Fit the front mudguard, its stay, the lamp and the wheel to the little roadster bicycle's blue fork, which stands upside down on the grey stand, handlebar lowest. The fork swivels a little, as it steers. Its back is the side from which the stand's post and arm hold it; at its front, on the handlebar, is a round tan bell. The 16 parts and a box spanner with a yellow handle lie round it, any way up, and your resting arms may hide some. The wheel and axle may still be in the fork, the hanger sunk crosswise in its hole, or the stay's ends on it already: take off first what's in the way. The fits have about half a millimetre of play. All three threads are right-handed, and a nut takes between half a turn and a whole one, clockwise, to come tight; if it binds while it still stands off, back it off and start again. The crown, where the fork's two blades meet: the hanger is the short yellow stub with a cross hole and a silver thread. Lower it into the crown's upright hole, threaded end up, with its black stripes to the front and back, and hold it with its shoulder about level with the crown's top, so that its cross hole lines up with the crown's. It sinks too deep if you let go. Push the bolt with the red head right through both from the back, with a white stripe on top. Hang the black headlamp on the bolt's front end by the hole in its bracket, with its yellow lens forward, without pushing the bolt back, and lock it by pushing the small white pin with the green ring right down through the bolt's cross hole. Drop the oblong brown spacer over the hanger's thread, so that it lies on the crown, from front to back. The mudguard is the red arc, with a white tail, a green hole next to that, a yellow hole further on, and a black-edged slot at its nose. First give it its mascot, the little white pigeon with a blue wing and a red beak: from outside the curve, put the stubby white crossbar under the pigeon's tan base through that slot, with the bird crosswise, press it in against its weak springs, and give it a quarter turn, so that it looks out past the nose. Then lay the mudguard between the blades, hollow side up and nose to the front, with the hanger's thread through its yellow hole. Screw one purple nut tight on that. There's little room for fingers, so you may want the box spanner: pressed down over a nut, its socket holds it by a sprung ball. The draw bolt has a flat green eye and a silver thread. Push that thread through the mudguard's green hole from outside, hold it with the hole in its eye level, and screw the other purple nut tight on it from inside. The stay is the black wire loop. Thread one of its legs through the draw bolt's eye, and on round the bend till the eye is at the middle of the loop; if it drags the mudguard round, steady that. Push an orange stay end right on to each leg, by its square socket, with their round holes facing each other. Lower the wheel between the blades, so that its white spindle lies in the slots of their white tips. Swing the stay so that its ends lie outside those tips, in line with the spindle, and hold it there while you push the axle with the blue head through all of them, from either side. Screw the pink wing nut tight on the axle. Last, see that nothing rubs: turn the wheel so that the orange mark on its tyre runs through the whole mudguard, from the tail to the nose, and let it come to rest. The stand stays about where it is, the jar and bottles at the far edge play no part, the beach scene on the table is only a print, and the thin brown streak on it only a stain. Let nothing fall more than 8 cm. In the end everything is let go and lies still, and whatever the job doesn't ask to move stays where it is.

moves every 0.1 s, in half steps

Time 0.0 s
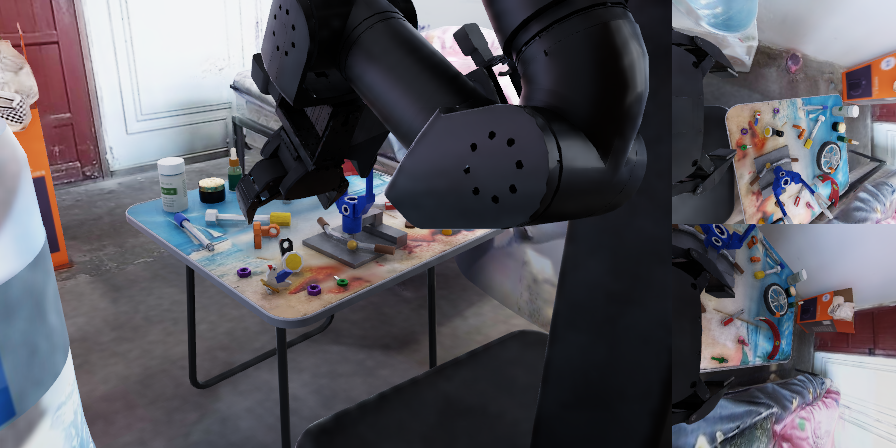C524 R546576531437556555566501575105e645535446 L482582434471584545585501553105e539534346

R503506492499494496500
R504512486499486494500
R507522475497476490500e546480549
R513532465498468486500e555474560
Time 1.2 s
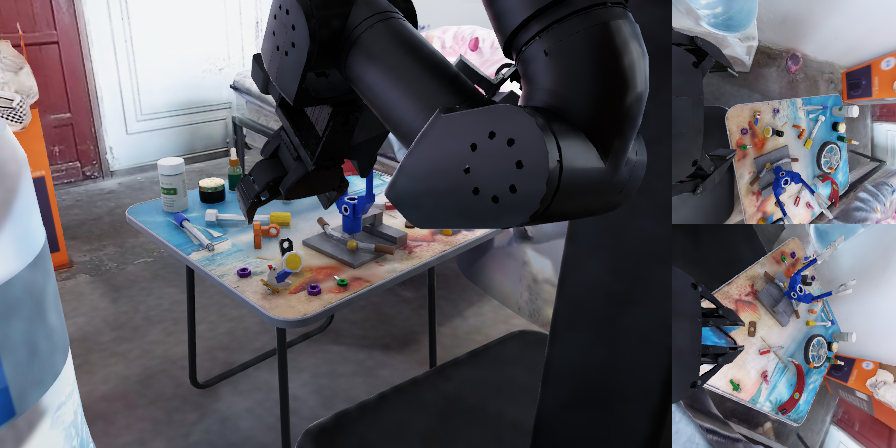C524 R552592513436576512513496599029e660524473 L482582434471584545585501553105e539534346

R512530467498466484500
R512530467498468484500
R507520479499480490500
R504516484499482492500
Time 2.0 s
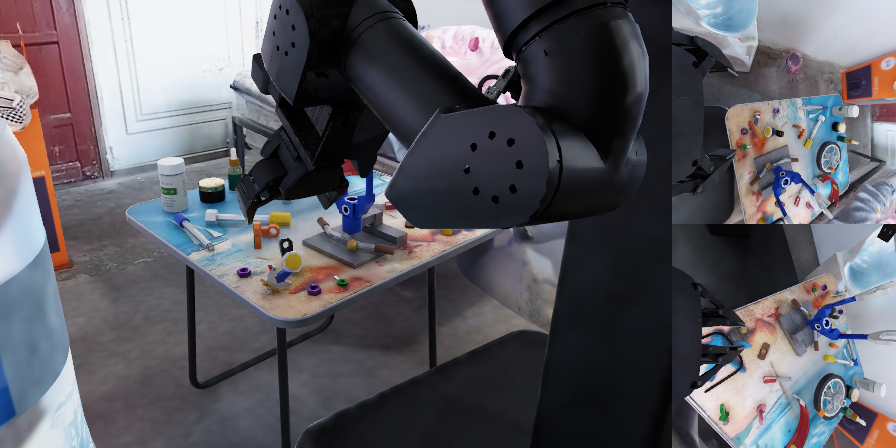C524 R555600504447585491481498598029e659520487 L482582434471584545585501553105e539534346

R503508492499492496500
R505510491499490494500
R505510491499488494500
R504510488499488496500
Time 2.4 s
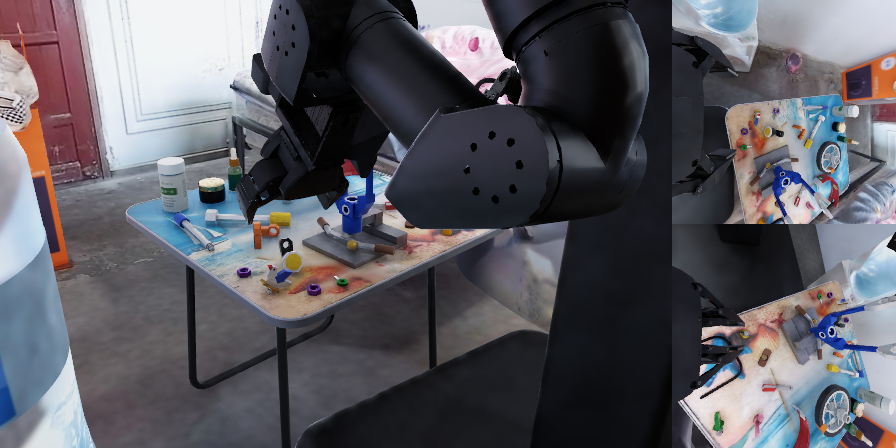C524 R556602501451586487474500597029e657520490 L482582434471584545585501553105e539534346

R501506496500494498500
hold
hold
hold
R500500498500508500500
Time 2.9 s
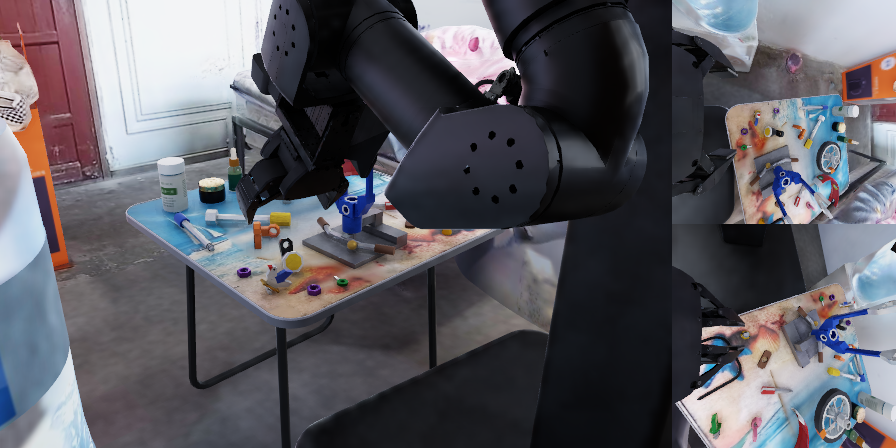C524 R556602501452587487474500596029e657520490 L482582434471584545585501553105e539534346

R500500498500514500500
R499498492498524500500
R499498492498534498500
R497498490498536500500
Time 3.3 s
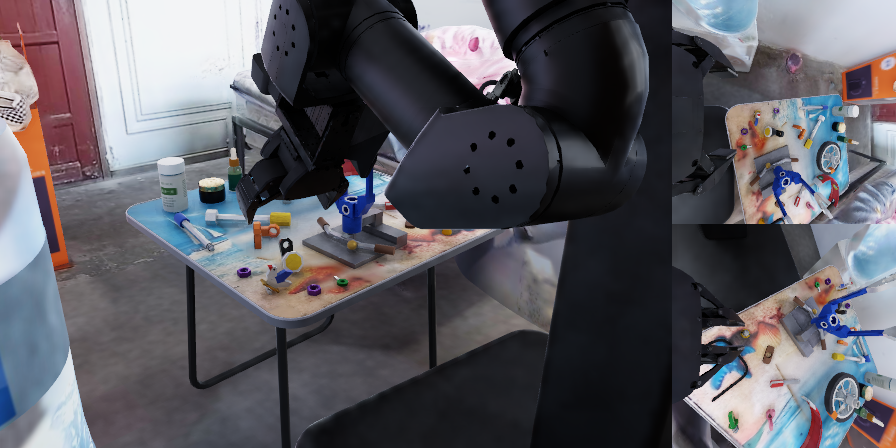C524 R556602501451587496492500600029e657524482 L482582434471584545585501553105e539534346

R497498490498536500500
R499498490498536500500
R497498490498536500500
R499498490498538500500
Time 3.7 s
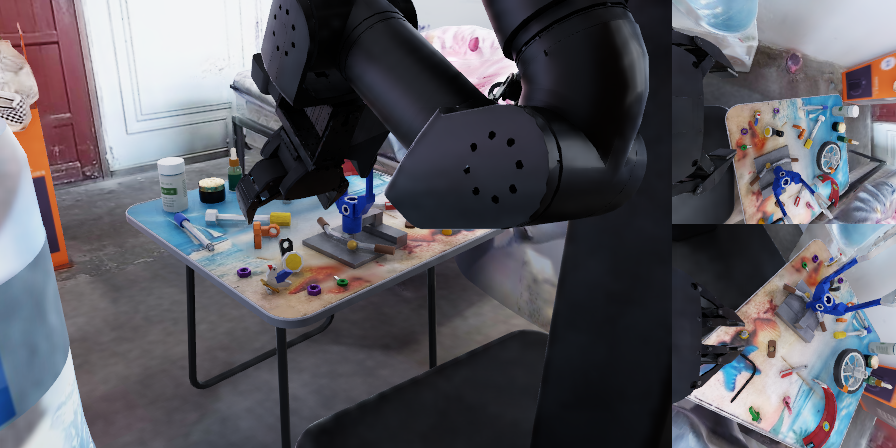C524 R556602500452588508517500598029e654530469 L482582434471584545585501553105e539534346

R499498490498538500500
R499498490498530502500
R499500492498524502500
R503500496500514500500
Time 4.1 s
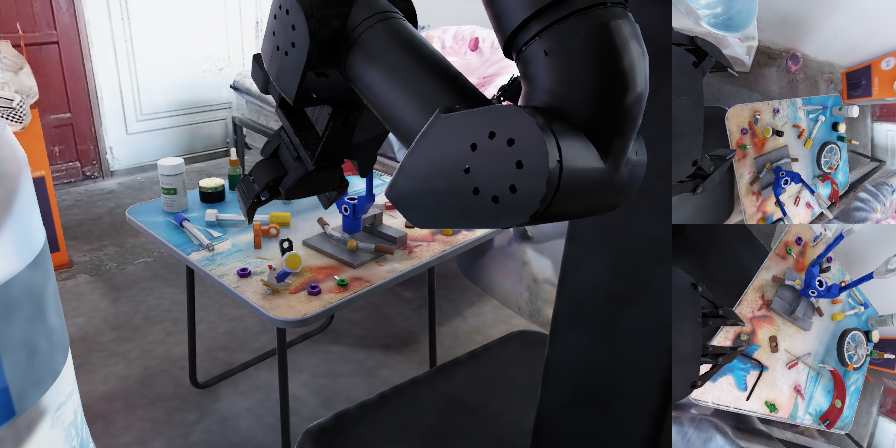C524 R555602498454587517536501593029e650534457 L482582434471584545585501553105e539534346

hold
hold
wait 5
R494512503500490500500
R489522507500482500500
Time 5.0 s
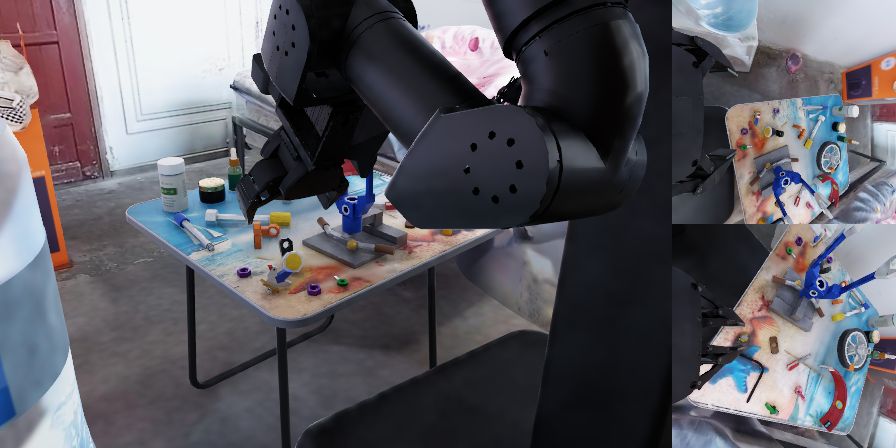C524 R555603498454587515534501594029e650534457 L482582434471584545585501553105e539534346

R489524509500484500500
R489518507500492500500
R490516503
R490514501
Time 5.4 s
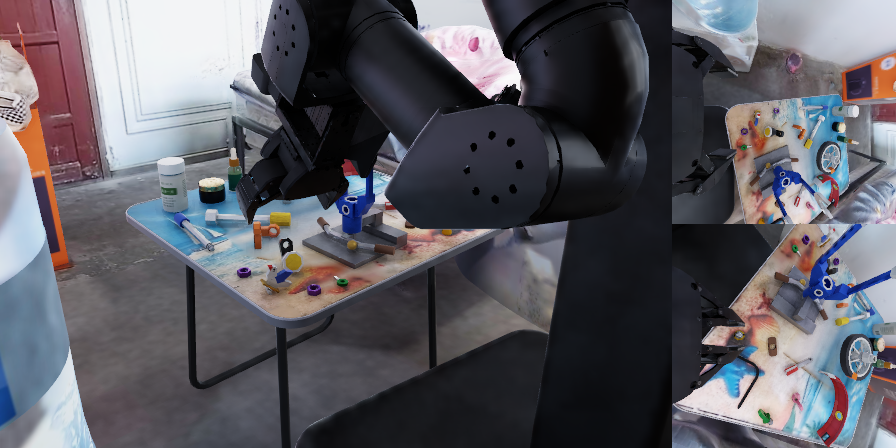C524 R553607500454588513529501596029e650534462 L482582434471584545585501553105e539534346

R490514501
R492508501
R492508501
R490510501
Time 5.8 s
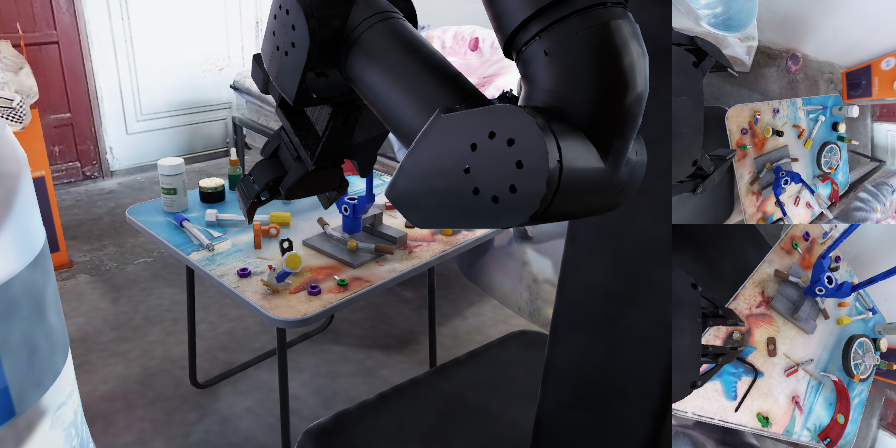C524 R552609500454588513529501596029e648535463 L482582434471584545585501553105e539534346

R492508499
R496502499
hold
R498500500500500500471
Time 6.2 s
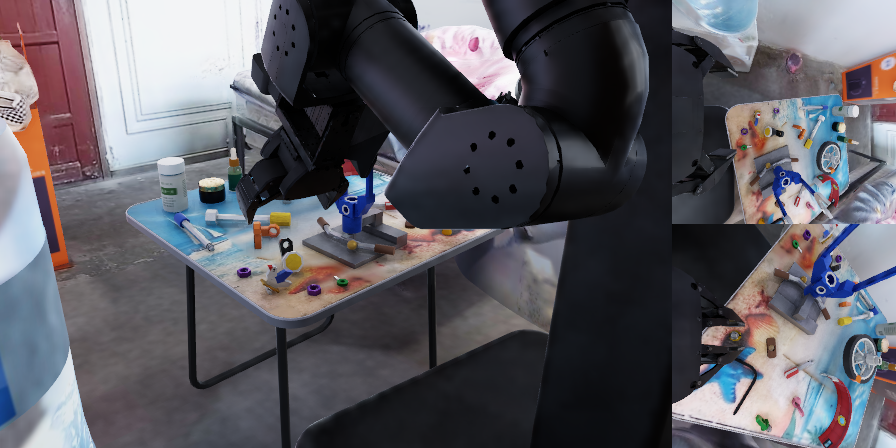C524 R552610500454588513529501596024e648535463 L482582434471584545585501553105e539534346

R498500500500500500471
R498500500500500500481
R498500500500498500488
R498500500500498500488
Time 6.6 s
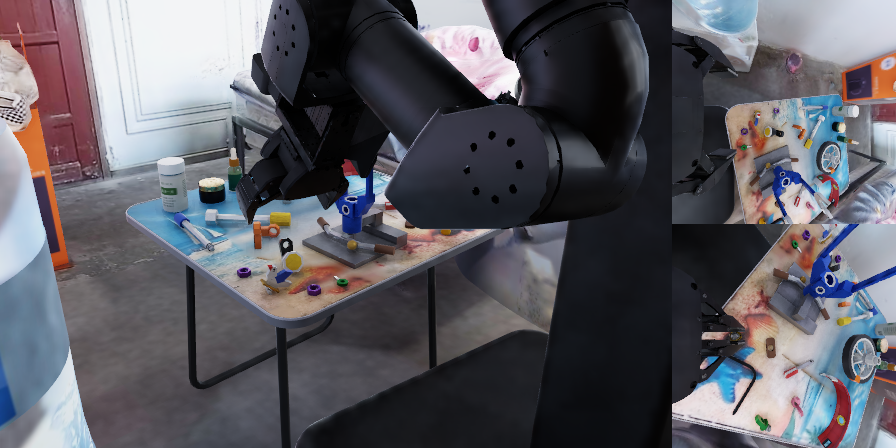C524 R552609500453588513529501596012e648535463 L482582434471584545585501553105e539534346

R500500500500500500488
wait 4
R500490500
R500478500
R477462505500490502490
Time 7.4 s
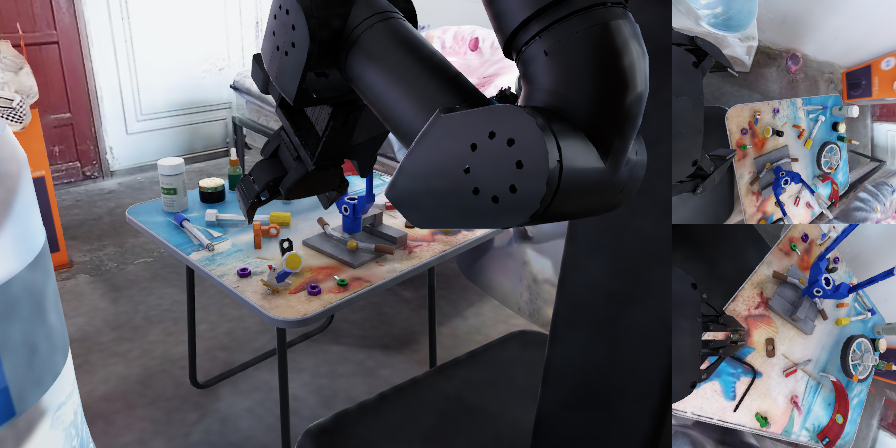C524 R551607500454588512528501596012e647535464 L482582434471584545585501553105e539534346

R457454508500480502490
R433458517502470502490
R423468520502466502490
R443480519504476503490
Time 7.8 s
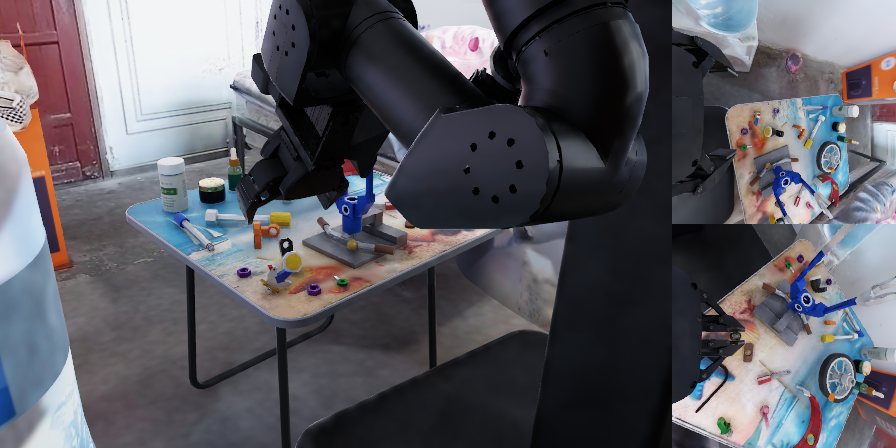C524 R540600502452587503510502599012e641536478 L482582434471584545585501553105e539534346

R443482519504476503490
R436484512500470500490
R445482517502476500490
R441484520504476503490
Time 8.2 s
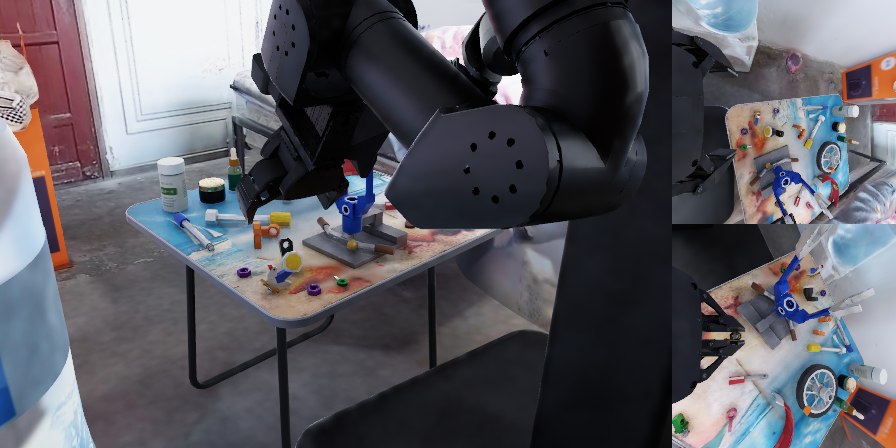C524 R530598503451587495493502600012e632535490 L482582434471584545585501553105e539534346

R433490515502470502490
R447490517504476501490
R447494521504476501490
R437502518500470500490
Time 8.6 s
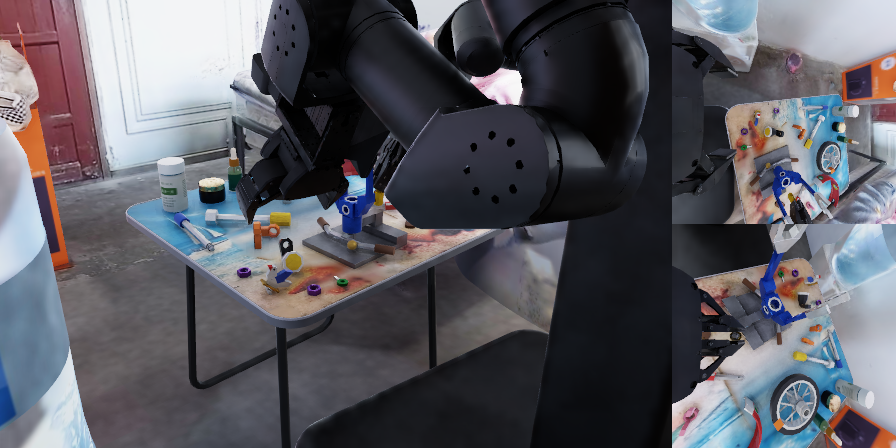C524 R519597505453587486475502597012e623532500 L482582434471584545585501553105e539534346

R447500519502476500490
R445502519504476501490
R438510514502470500490
R448508515502478500490
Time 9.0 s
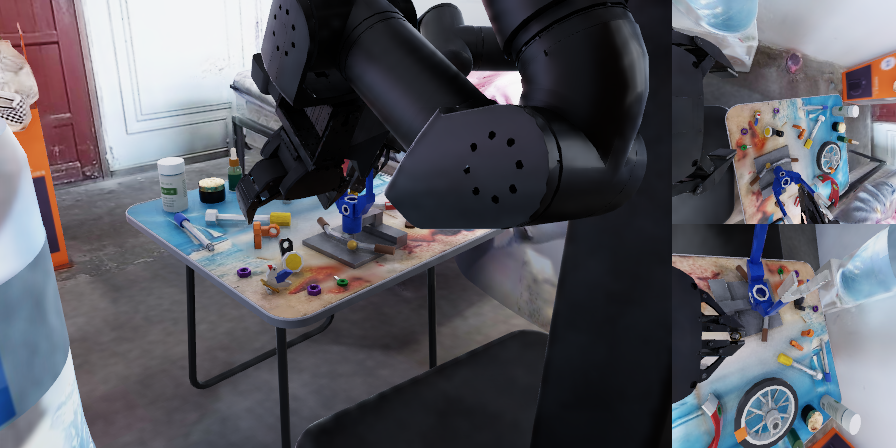C524 R508598508455587478458501591012e611529507 L482582434471584545585501553105e539534346

R447508517502478500490
R439512516500470500490
R449508515502476500490
R457512518504482501490
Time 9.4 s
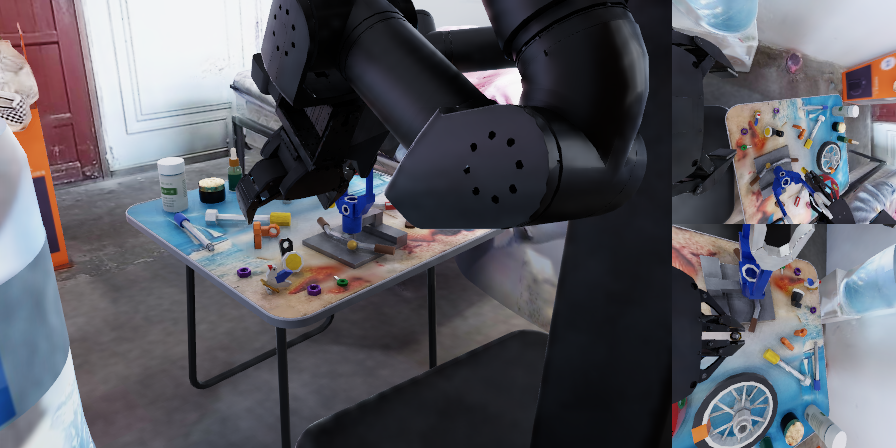C524 R499600510459587472444501583012e600526510 L482582434471584545585501553105e539534346

R460516513502482500490
R462516511500482498490
R472510512500488498490
R485514510
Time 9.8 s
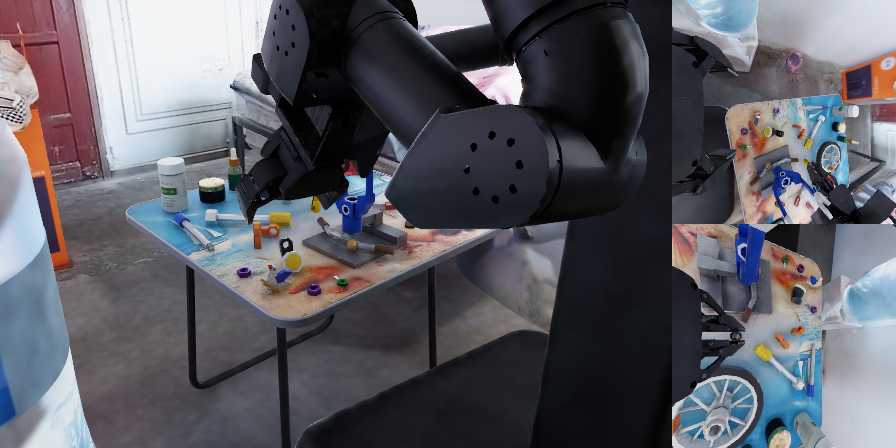C524 R491603511462587467435501576012e589524509 L482582434471584545585501553105e539534346

R493518505
R500520502
R498516502502498500490
R500510502
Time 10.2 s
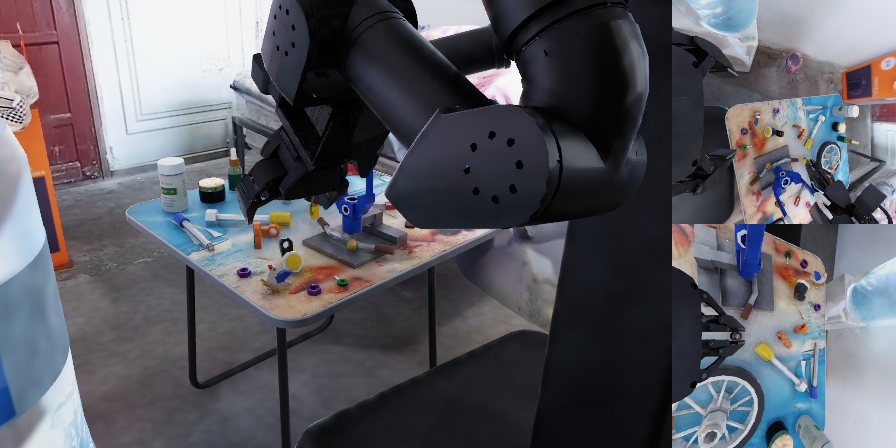C524 R491607512463587467435500576012e587524508 L482582434471584545585501553105e539534346

R500510500
R500512500
R500512500
R500508498
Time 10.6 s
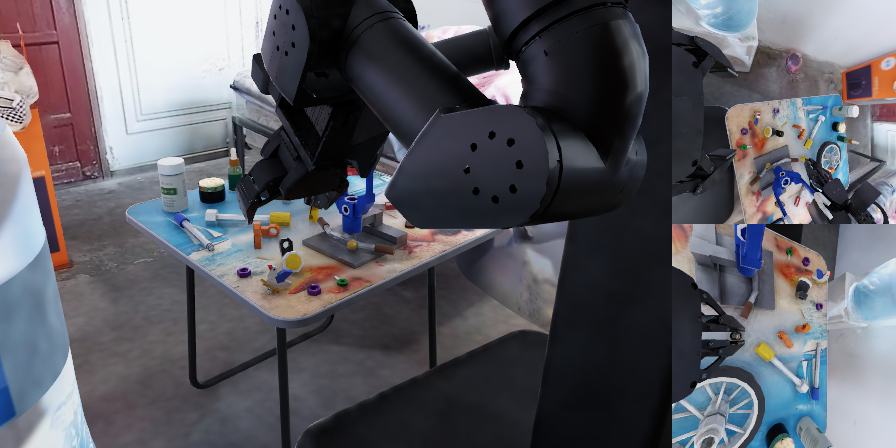C524 R491609512463587468435500576012e586524507 L482582434471584545585501553105e539534346

R500508498
R500504498
R502504500e499494508
Re499492508
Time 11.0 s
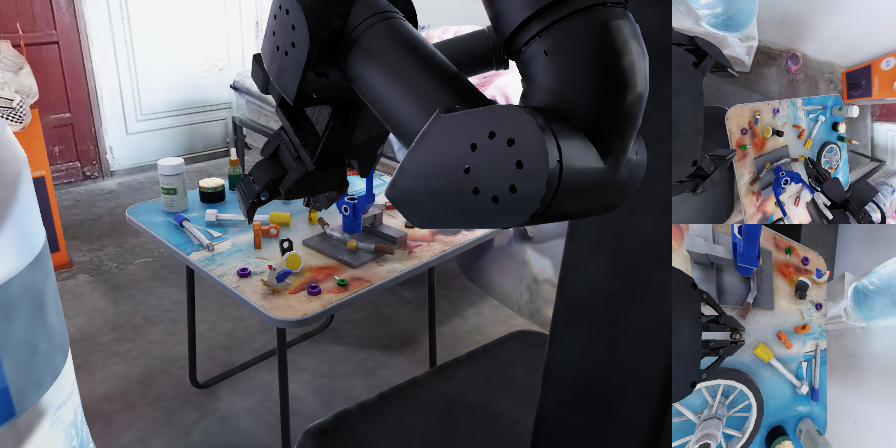C524 R490609511462587467435500576012e585524507 L482582434471584545585501553105e539534346

R503500504
R503500504
R503500504
R501500504
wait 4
R502500500500500500514
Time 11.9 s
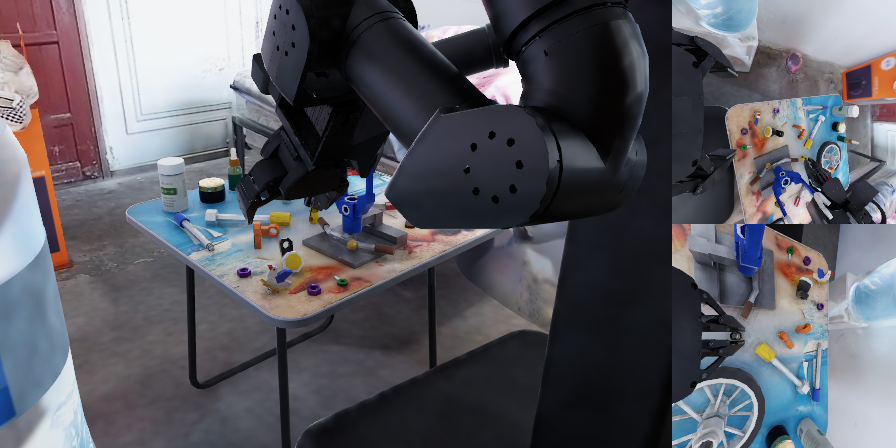C524 R491609512463587468434500576012e585523508 L482582434471584545585501553105e539534346

R502500500500500500514
R500500500500500500512
hold
hold
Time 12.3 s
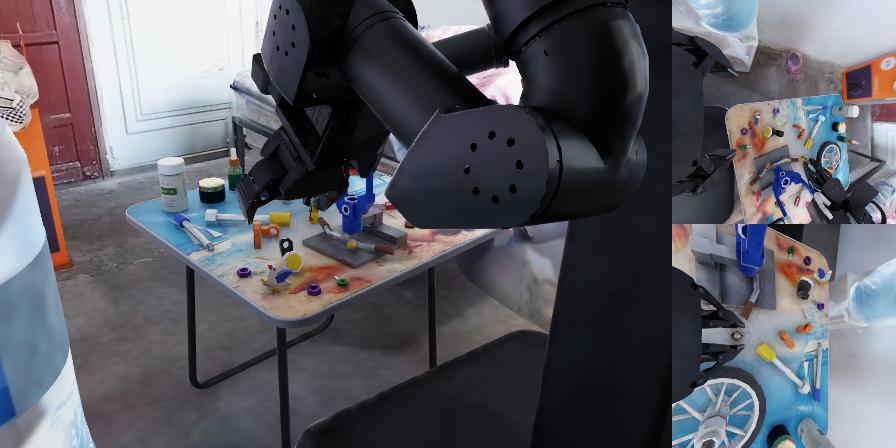C524 R491609512463587468435500576024e586523508 L482582434471584545585501553105e539534346

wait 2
R507482505
R515466512
R520456519
R518454519
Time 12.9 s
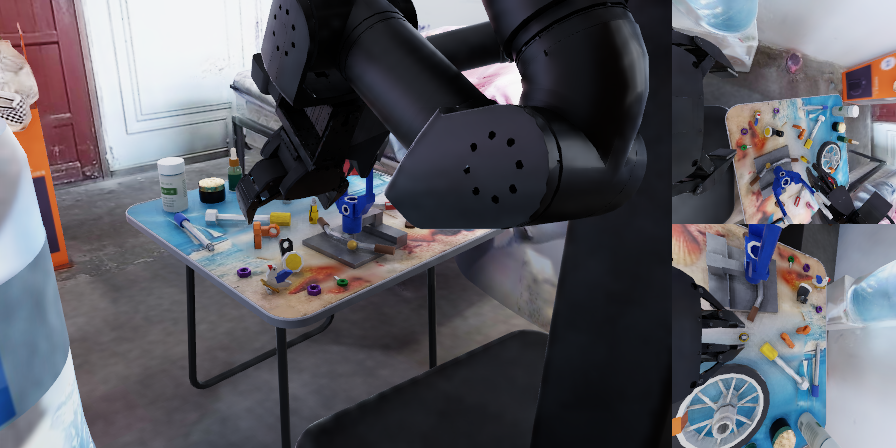C524 R494603514463587467435500576024e590522511 L482582434471584545585501553105e539534346

R509470511
R501486506
hold
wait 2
R508498503498504502506 L500502512502506500500
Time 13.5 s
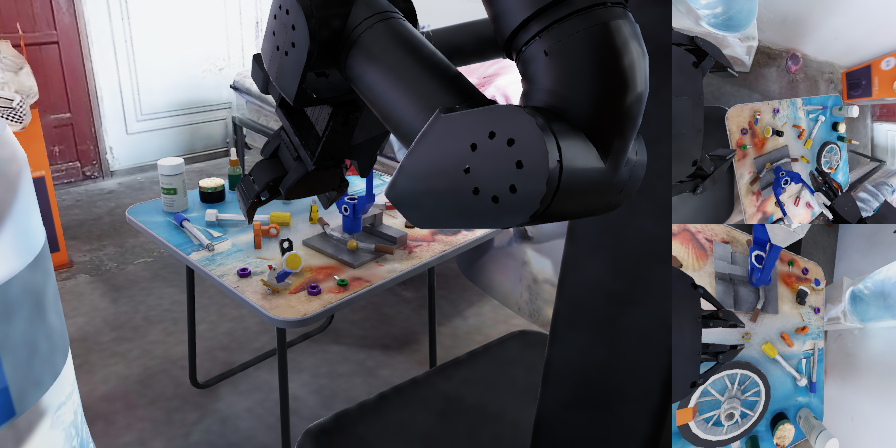C524 R495601515463587468434500575024e592521513 L482582434471584545585501553105e539534346

R513496506497506504506 L501506524504512501500
R516500504497506504505 L503508525504512499500
R516502502497506504500 L503508525502512498500
R516502502497508506500 L502508529504512499500
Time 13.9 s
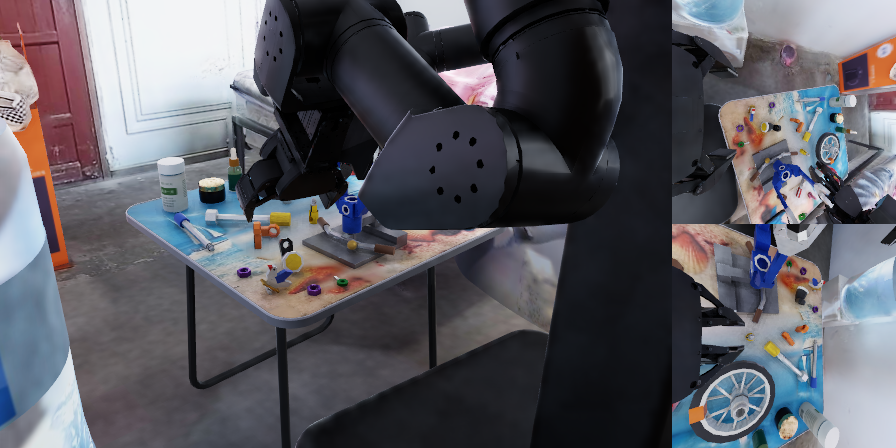C524 R497600516458585468438499578030e597522513 L482584439476583550589499545105e532535345

R520502505497510506500 L502508531504514499500e455500492
R520502503497508504500 L504508529504514499500e451498491
R520500503497508504500 L498508528504514501500
R512500502499506504500 L502506518502508500500
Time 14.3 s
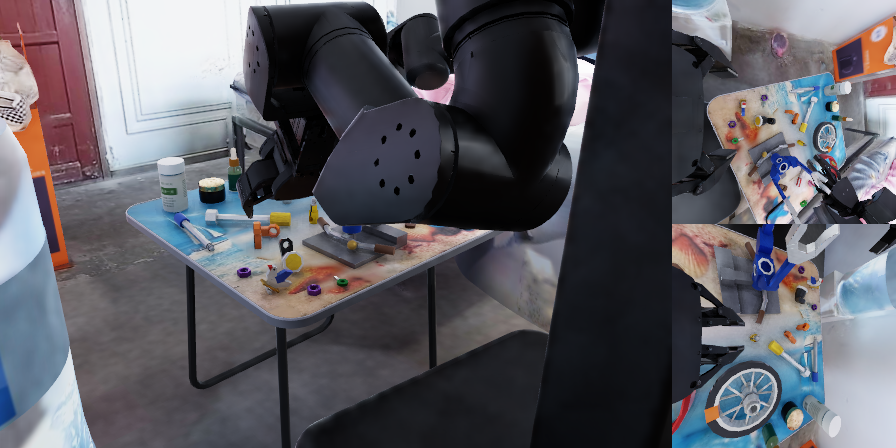C524 R500599517454583469442499582030e602523513 L482585444480582554593497537105e525535344

R514502502499506504500 L502506518502508500460
R514500500497506504500 L503506525504512501460
R520500503497508504500 L502508529504514499460
R520500505497508504500 L504510531504514499460
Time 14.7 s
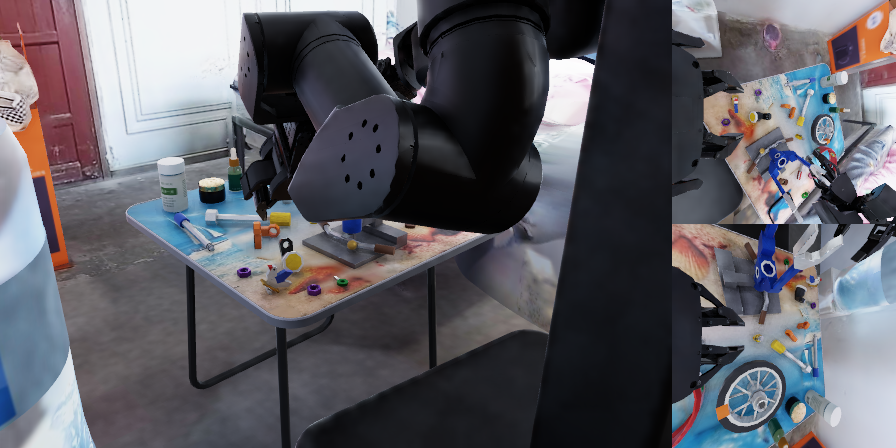C524 R502599518450582470446497584030e607524513 L483586448485580558595496530066e520535345

R520502503497508504500 L502508531504514501460
R512502502499506504500 L502506518502510500471e468496500
R512502502499506504500 L500506518502510500486e467496502
R516500502497506504500 L501508524504512499500
